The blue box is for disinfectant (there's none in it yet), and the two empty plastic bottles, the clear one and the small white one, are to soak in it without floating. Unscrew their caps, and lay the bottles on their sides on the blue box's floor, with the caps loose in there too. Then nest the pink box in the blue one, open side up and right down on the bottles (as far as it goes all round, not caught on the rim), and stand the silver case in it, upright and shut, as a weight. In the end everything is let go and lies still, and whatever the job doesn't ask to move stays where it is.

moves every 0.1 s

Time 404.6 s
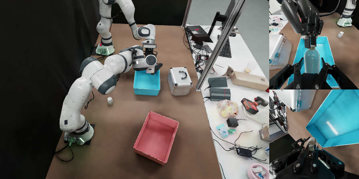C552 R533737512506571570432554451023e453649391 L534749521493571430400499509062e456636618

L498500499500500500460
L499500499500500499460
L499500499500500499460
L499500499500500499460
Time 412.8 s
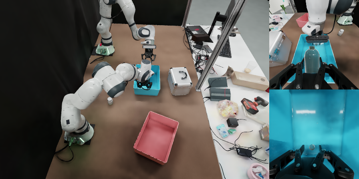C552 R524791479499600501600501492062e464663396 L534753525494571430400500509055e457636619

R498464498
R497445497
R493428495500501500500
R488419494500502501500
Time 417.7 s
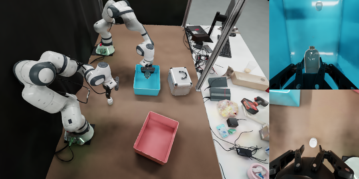C552 R447769446500600500502500400062e382631379 L535790527500600501400500508055e468653595

R500506500 L500500500500500501533
R500511499 L500500500500500501533
R500517499 L500500500500500500533
R501520499 L501500499500500500524
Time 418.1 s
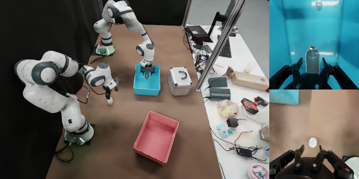C552 R446772445499600500503500400062e385631380 L534790527500600501400500508082e468653595

R501520499 L501500499500500500511
R502518500
R503515500
R504512500
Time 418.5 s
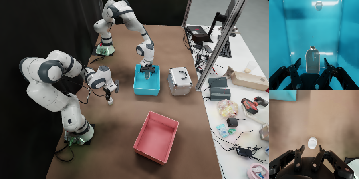C552 R446777445498600501502501400062e390630383 L534790527500600501400500508088e468653595

R504511500
R505511500
R505510500
R505508499499500497500
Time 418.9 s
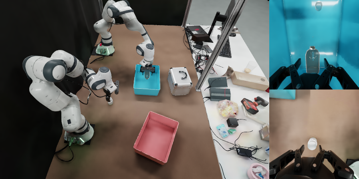C552 R445779445498600501502501400062e393630384 L534790527500600501400500509088e468653595

R505505499499500497500
R505503499499500497500
R505501499499500497500
R506501499499500497500
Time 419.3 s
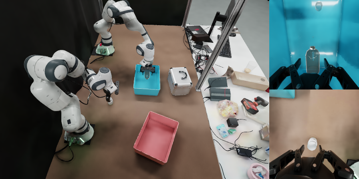C552 R445780445497600501502501400062e395630385 L534790527500600501400500509088e468653595

R506501499499500496500
R505501499499500497500
R502501500
hold
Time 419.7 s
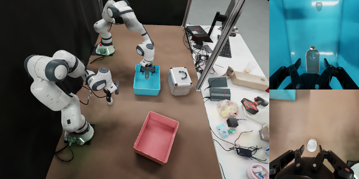C552 R447780445500600501503501400062e395630385 L535790527500600501400500509088e468653595

hold
hold
hold
hold
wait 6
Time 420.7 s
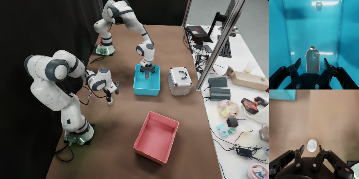C552 R447780445500600500503500400062e395630385 L534790527500600501400500508088e468653595

R500500500500500500460
R500500500500500500460
R500500500500500500460
R500500500500500500460
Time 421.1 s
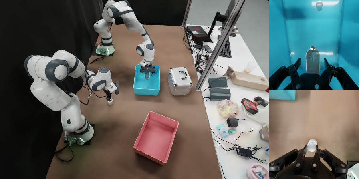C552 R447780445500600501503501400038e395630385 L535790526500600501400500508088e468653595

R500500500500500500462
R500500500500500500462
R500500500500500500462
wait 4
R501494501 L500494501
R501487501 L500488501
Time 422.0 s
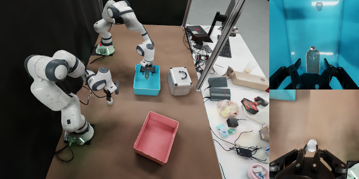C552 R447780445500600500503500400038e394630385 L535790526500600501400500508088e468653595

R504469504 L500472503
R507450507 L499456505
R515431519503502500490 L497441507497500500500
R521418530506504500490 L496432509495500501500
